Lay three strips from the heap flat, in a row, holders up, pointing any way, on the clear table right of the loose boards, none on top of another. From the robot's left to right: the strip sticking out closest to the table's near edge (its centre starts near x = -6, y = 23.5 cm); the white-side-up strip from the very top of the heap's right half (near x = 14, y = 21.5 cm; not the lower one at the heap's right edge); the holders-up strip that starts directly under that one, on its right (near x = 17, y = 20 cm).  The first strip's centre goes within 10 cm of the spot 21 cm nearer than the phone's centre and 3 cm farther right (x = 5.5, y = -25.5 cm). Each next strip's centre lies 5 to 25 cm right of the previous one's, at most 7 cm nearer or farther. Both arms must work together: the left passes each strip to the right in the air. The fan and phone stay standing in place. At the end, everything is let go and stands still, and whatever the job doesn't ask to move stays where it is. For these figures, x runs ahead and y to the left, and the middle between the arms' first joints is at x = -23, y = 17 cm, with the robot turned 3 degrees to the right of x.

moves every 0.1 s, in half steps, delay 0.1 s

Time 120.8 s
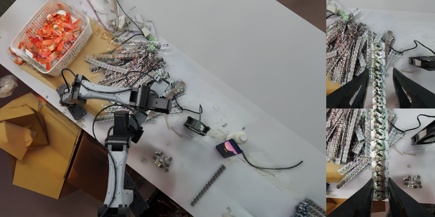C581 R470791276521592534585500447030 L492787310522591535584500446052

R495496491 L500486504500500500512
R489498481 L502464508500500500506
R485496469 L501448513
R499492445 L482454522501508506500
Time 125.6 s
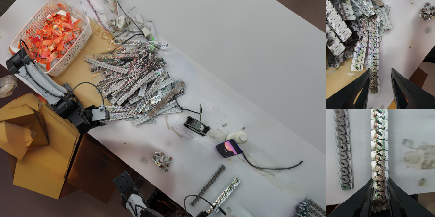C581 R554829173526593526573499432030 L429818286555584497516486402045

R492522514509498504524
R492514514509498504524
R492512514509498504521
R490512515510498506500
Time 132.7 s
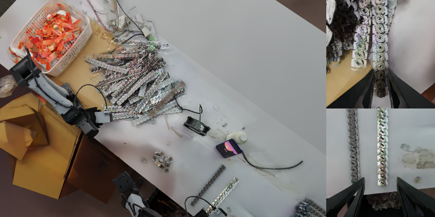C581 R553822175524592530574502433068 L424828289537592512516507402029

R474454559502472499500 L500498500500500500472
R471440565501470497500 L499498498
R470432568501468495500 L492498498
R468434569501468495500 L486496496498498501490
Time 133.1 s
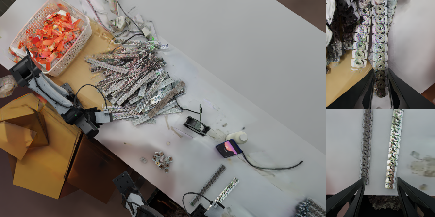C581 R549817183519593533583503444068 L424828289537592512515507401029

R465438568502468496500 L477496497
R464440567503468498500 L470494496497494502490
R463438567503468498500 L466492497494492501490
R465434568504470495500 L463492500495490503490
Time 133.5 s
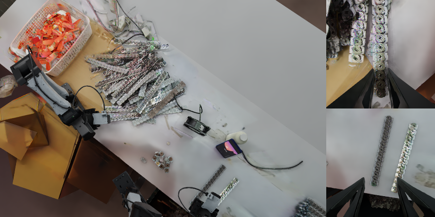C581 R545812192512593535590504457068 L421828287537592510513506401029

R470430568504470495500 L464494502495490503490
R472426567505470493500 L464496505498488504490
R472426567505470493500 L466490501492488502490
R471428565505470493500 L471486498488488500490
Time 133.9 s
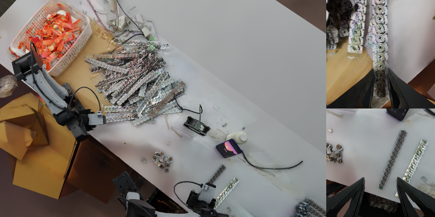C581 R541806202507593537596505471068 L416826285536593508514503401029

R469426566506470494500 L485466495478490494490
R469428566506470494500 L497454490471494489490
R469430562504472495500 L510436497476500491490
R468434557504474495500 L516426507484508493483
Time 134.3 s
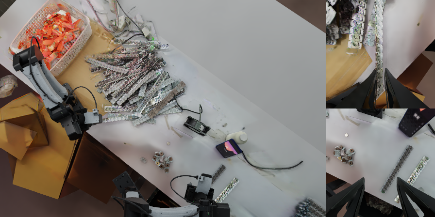C581 R537800212501592538599505486068 L415819283543590495515487402000

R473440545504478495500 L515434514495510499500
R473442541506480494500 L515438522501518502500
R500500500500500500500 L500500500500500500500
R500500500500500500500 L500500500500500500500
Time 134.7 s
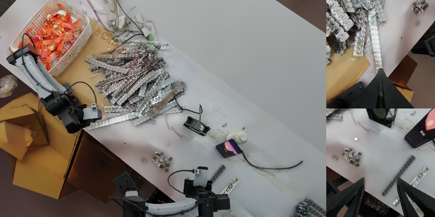C581 R535796217497592538600505495068 L420807284547588489514481403000

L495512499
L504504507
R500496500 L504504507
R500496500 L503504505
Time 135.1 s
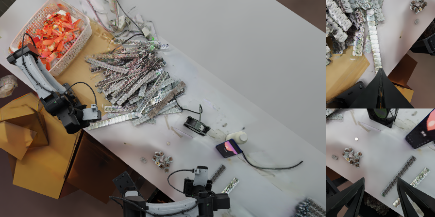C581 R535797217497592538600505495068 L419808283546588488511481402000

R500496500 L503504505
R500496500 L509510504499492498540
R500496500 L514516501498492497540
R500496500 L530532497497486490532
R500496500 L538546494496484489507
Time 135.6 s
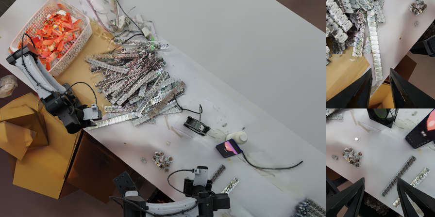C581 R535797217497592538600505495068 L420809283548587489514480403043

R500496500 L542546492495482487500
R500496500 L541534488492484486500
R500496500 L538520485492486486500
R500496500 L532516488492488486500
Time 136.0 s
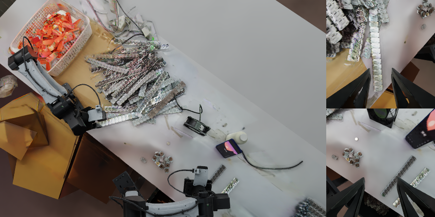C581 R535797217497592538600505495068 L425816282551586492520479404046

R500496500 L528516493493488488500
R500496500 L521518497495490491500
R500496500 L521516497495490491500
R500496500 L520516498498490492500
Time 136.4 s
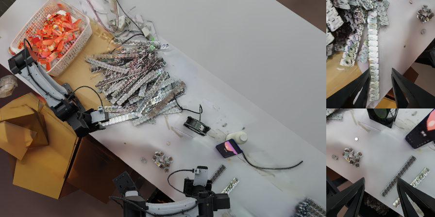C581 R535797217497592538600505495068 L428819280554584493523477405046

R500496500 L516516500498492492500
R500496500 L514512504499492494500
R500496500 L511510503497494495500
L507510505498494497500
